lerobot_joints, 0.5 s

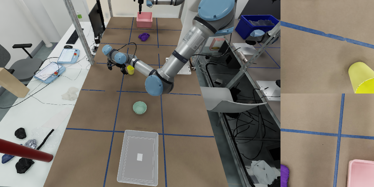R joints 91 -97 98 -81 137 2, 463 -803 230, 10 6 -99, 8 -100 -5, 87. L joints -55 -128 -80 -85 -150 -54, 548 254 154, -36 -23 -90, 28 -95 13, 87. Camera 375 1119 1004, 3 -58 -82, -100 -4 0
{"right_j1.pos": 90.8, "right_j2.pos": -97.5, "right_j3.pos": 98.0, "right_j4.pos": -81.2, "right_j5.pos": 136.5, "right_j6.pos": 2.0, "right_grip.pos": 99, "left_j1.pos": -55.0, "left_j2.pos": -128.4, "left_j3.pos": -79.5, "left_j4.pos": -84.8, "left_j5.pos": -150.1, "left_j6.pos": -53.8, "left_grip.pos": 100}

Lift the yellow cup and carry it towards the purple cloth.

{"right_j1.pos": 90.8, "right_j2.pos": -97.5, "right_j3.pos": 98.0, "right_j4.pos": -81.2, "right_j5.pos": 136.5, "right_j6.pos": 2.0, "right_grip.pos": 100, "left_j1.pos": -49.9, "left_j2.pos": -133.6, "left_j3.pos": -77.2, "left_j4.pos": -85.0, "left_j5.pos": -152.7, "left_j6.pos": -62.6, "left_grip.pos": 100}
